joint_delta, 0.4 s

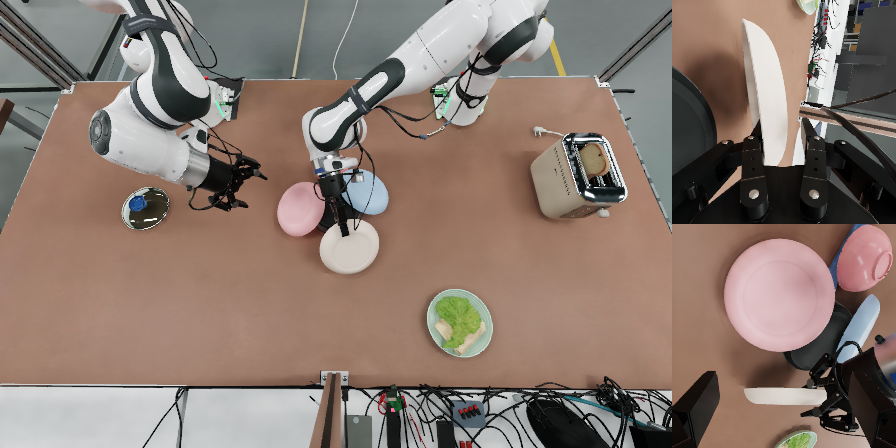R joints 65 6 -43 -117 37 118 138, 489 -201 268, -13 45 -88, -68 61 41, 88. L joints -34 42 -28 -98 95 110 140, 562 38 142, 85 24 -47, 45 14 88, 40. Camera 822 26 940, -33 -1 -94, 0 100 -1

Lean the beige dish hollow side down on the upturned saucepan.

L545480454473408552551501
